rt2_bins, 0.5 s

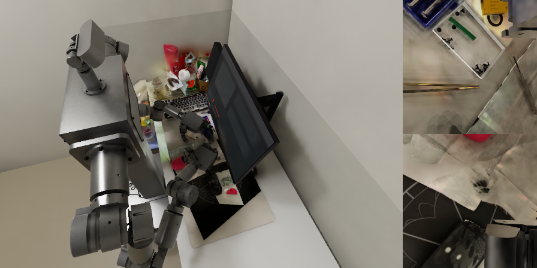R 299 -92 60, -22 10 -97, -97 -13 21, 104, tips -60 -37 150, -94 -156 147, -68 -174 144, -6 -90 64. L 326 63 28, -21 -16 -96, 94 -32 -14, 98, tips -59 60 142, -82 170 130, -59 195 128, -11 105 32. Camera 181 -537 973, 16 55 -82, 96 -28 0

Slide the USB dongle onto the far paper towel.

0 131 129 130 130 124 123 52 128 126 128 130 132 128 131 132 128 128 128 128 128 128 128 128 128 128 59 128 128 128 128 128 128 128 128 128 128 128 128
